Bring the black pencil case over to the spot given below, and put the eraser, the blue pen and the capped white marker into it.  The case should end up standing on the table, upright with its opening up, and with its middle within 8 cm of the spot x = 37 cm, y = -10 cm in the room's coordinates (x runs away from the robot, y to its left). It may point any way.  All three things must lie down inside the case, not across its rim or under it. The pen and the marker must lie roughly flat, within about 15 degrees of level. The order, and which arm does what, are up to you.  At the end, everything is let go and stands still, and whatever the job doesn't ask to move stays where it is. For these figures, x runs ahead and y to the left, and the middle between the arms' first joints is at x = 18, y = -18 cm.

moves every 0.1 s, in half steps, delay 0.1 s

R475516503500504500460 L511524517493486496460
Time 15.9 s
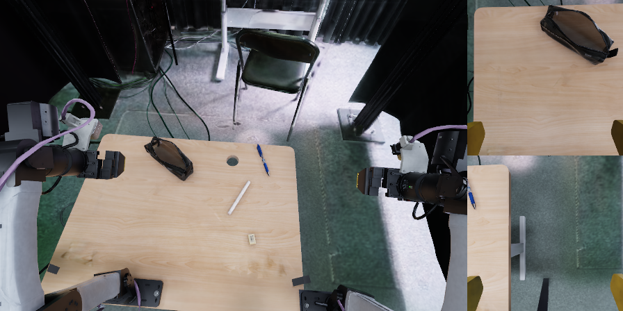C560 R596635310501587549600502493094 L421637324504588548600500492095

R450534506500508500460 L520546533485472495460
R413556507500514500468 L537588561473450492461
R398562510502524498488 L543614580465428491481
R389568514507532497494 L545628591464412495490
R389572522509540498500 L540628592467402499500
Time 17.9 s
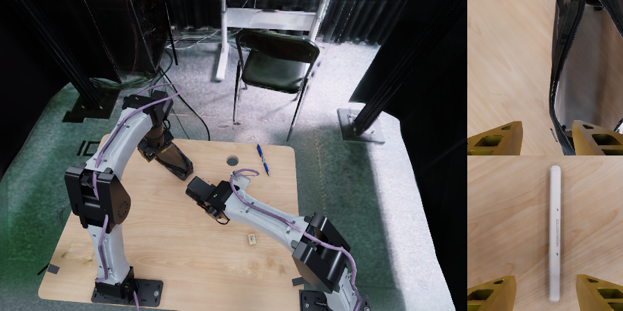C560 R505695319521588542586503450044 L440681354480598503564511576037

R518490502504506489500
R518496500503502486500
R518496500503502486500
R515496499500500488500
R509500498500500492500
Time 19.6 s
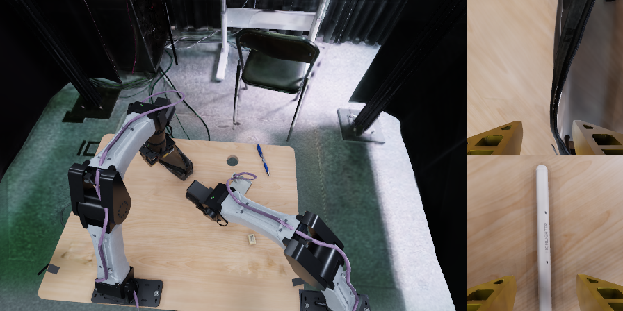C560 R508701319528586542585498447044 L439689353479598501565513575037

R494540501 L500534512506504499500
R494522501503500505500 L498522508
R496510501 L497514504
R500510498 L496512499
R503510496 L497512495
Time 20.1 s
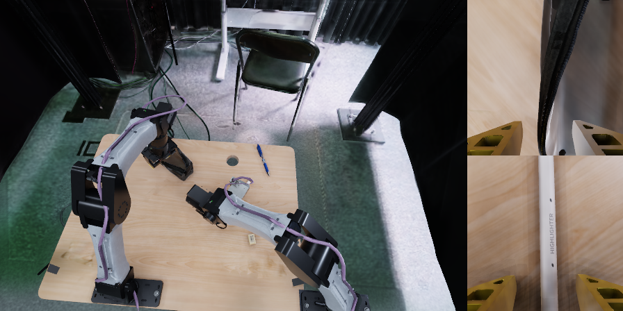C560 R507707319527586543585499447044 L440694355480598505566510575037

R505510495 L495512493
R505506497500500500460 L495512493498500502464
R500502498500500502460 L497508495498500502464
R500500500500500502478 L498502500500500500486
R500500498500500502489 L498500500500500500494
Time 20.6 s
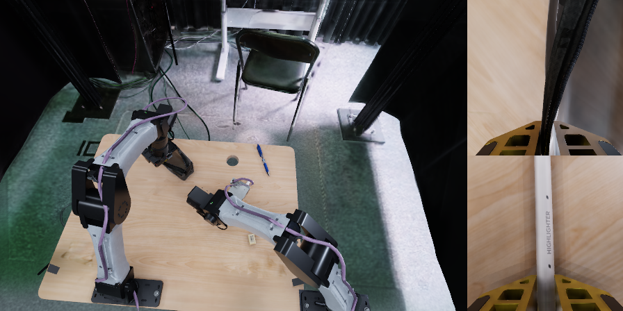C560 R507708319527586543585499447011 L440695354480598504566511574008

R500500498500500502489 L498500500500500500494
R500500498500500502489 L498500500500500500494
R500484498 L503482495
R500466498 L506462489500502500494
R516430491501486515490 L529446451500514500494
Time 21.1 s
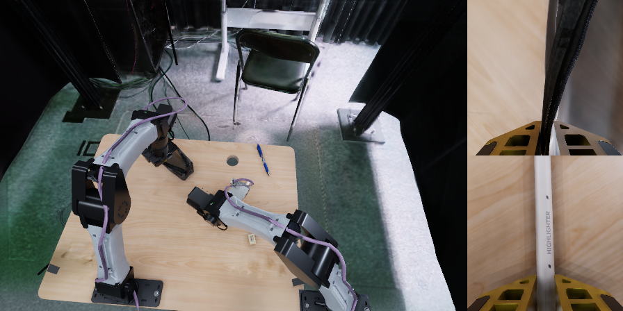C560 R507708319527585544585500447011 L440695354480598503566511574008

R532392484505472526490 L555432413500524500494
R559360469502452529490 L576432381502532498494
R566344475499438533490 L584442370503534496494
R578370469475430513490 L581462365502534498494
R587402457453424492490 L583478366500532498494
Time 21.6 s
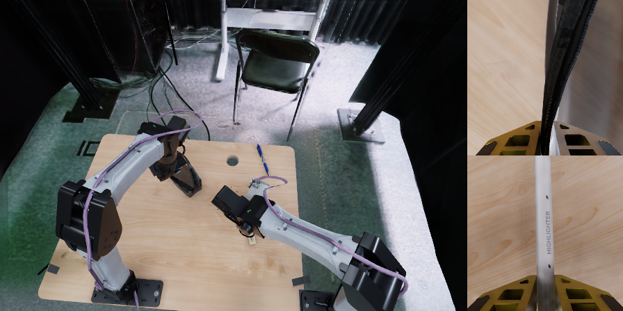C560 R521688312508588546593510465011 L452687335480598507579512560008

R573452452439428477490 L585488364503532496494
R563482443432434474490 L587490367503530496494
R535492450451452482490 L583496372505526495494
R514498464467468491490 L582502378505522495494
R503496476482480496490 L567520393503518496494
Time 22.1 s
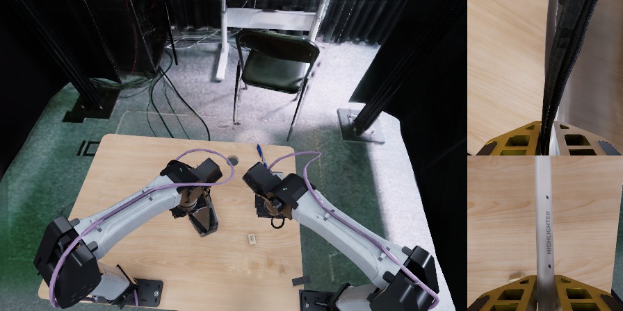C560 R534680307506598521600495495011 L470687306482598511593513535008

R498490491489488502490 L557536412503512496494
R493490496493492503490 L533536450503502495494
R492490500497494504490 L519530479504496493494
R491490502 L511514498504492493494
R496494501 L510504502503494495494
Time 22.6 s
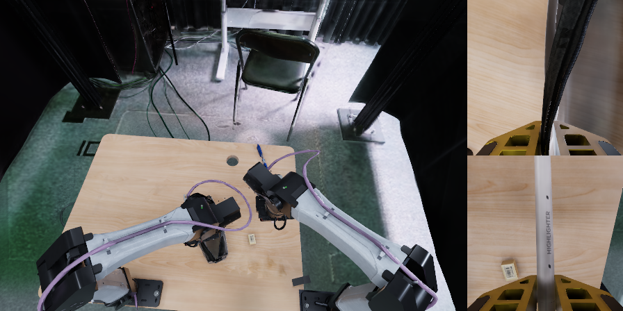C560 R534680305506599516600493502011 L477694292483598514596514524008

R498496502 L508498502501494496494
L504496499501494496494
L500496498
L500496498
L500498498498496498526
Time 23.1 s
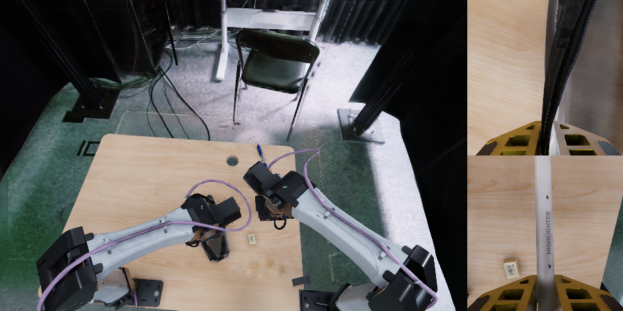C560 R534679305505599516600494503011 L478695292484598515596511526008

L500498498498498500526
L500498498498500500518
hold
hold
hold
hold
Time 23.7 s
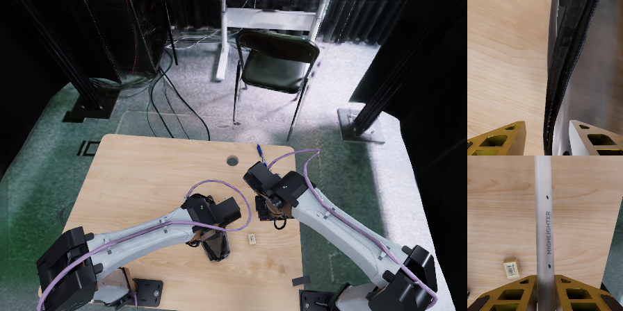C560 R534679305505599516600494503011 L478695292485598515596511527032

L500476498
L498456500
L467430503497502495500
L430416504493502493500
R477492491498498502490 L383430503487504491500
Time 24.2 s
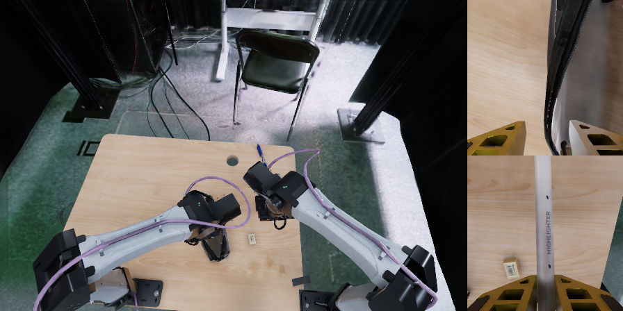C560 R534679305505599516600494503011 L476687293488598514596508528032

R457484479496492501490 L359454500484510490500
R421470459489486504490 L342486494479516492500
R395464434485478505490 L337502489475522493500
R378460418480476506490 L367506489477526491519
R376460409476476505490 L398508491482530490519
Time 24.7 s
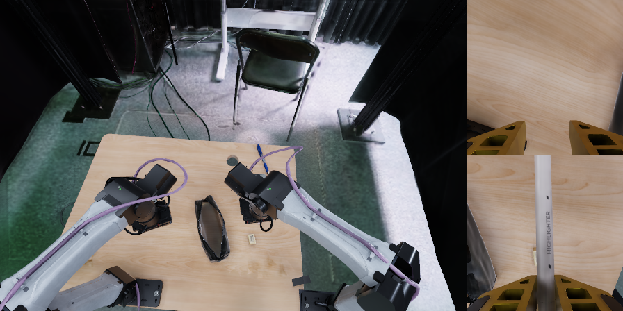C560 R519673301500599515599498513011 L446679297495600507594502535036

R380470408475476503490 L449508490487532493510
R386478409475478501490 L484508490491530494500
R416498421478482499490 L500508492495522497500
R440512435480486498490 L503506495496514497500
R478514457485494495490 L501506494498510498500
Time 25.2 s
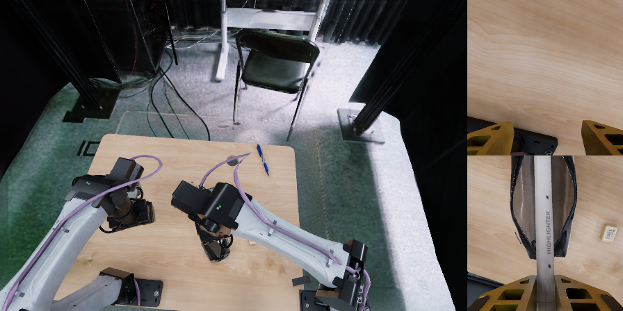C560 R492667286492600505595506531011 L437679296499600502597501525050

R495510474491498496490 L501506494498506500500
R503504486493500496490 L501506496
R504502489
R504502489
R504504491
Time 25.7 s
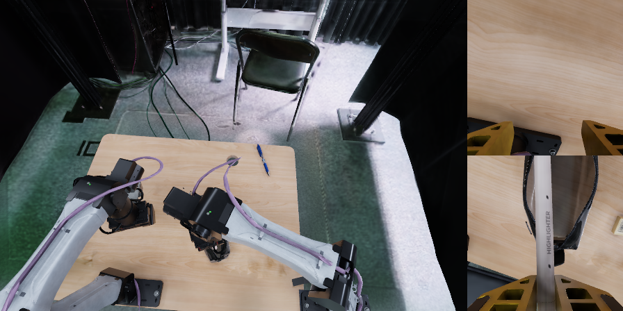C560 R490668283493600501594507533011 L436680295499600500598501522050

R504506493
R503504495
R503504496
R502504498
R502504500
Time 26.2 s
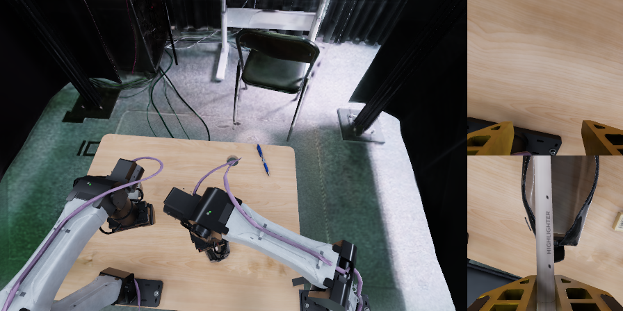C560 R490668282493600499594507533011 L436680295499600500598501522050

R502504500
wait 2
R500520508
R499536516499500496490
R494560529499500494490
R489576543499500496490
R490588549499498496490
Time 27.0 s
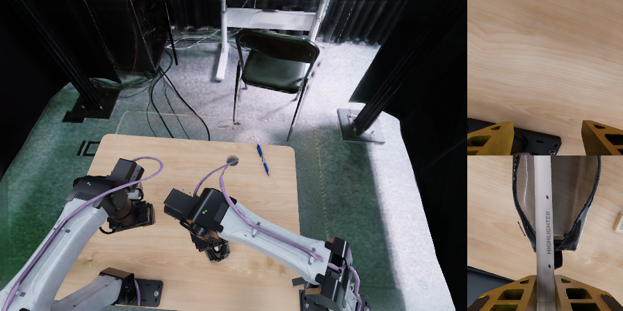C560 R491675284498600497595503532011 L437680295499600501598501522050

R487590552499498496490
R484576546
R484562540502494500490
R488536526502494502490
R490514518504494503490
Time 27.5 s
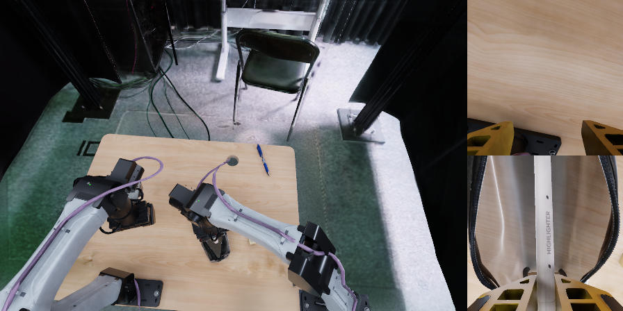C560 R490691291503600494595499530011 L437680295499600501598501522050

R491500513503496505490
R492496511503496505490
R492496509503496505490
R494494509503496505490
R494496509504498503514
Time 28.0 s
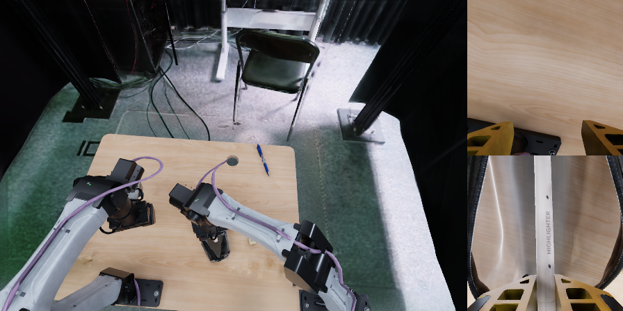C560 R490693292503600494595499532011 L437680295499600501597501522050

R496496507504500503508
R497496505502500502505
R497496504
R500496502
hold
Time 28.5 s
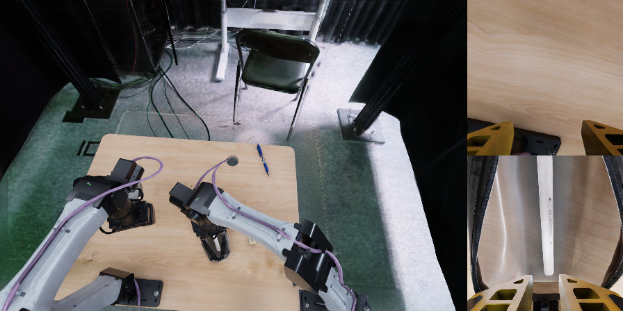C560 R489693293502600494595500532019 L437680295499600501597501522050

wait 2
R500478502
R502456502502500500500
R523438527510500502500
R552434547515502499500
R584452579521504498500
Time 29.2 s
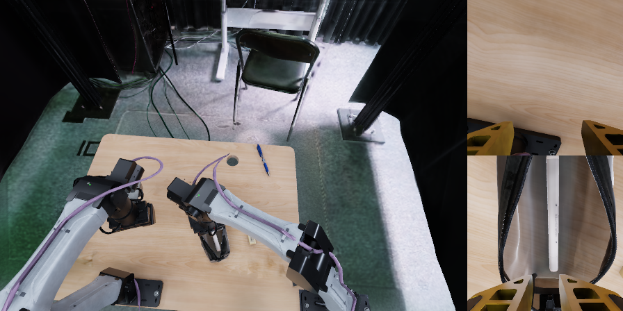C560 R488687296499600497595502532019 L437680295499600501597501522050

R599460602530504504500
R608480618536502505500 L525498497
R604498630539498508500 L550496496
R592512639543496511525 L600492492
R587520642544496513525 L636488495
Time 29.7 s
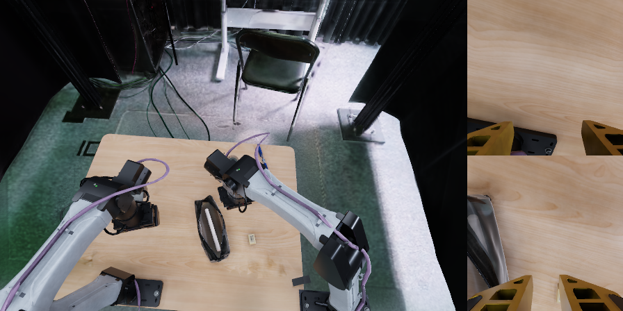C560 R510684316498599512597499526024 L442680294499600501598501519050

R579520641544494513513 L655486499500490498500
R573514640546494516500 L655486501502484498500
R568512636548492516500 L657492502502480498500
R566510634548492516500 L664496499502482498500
R555504620544492513500 L664502499502482498500
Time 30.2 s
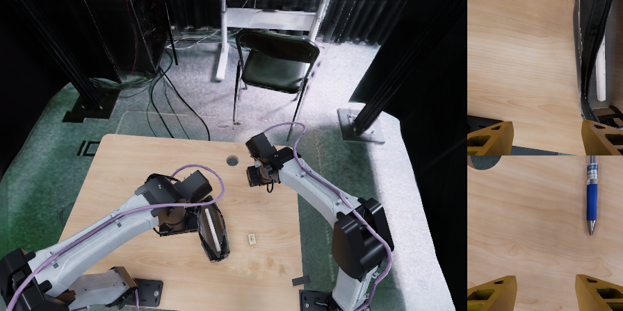C560 R531694341494595531597499523043 L473679291499600500599502515050

R539498608540492514500 L658508496502484498500
R512498570528492512500 L652518496502486498500
R495504536517492508500 L650526494500488498500
R482512510507492506500 L644550493500490500500
R482516500501492504500 L640572492500492500500
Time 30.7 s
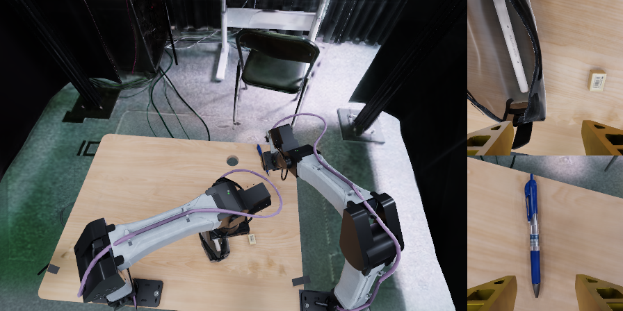C560 R541692357490586549597498522043 L508683290500600500598500520050

R484516497499494504500 L603580495500494500500
R485518495 L568578498
R487516495 L535546501
R491512496 L522522502
R494504499 L513516498
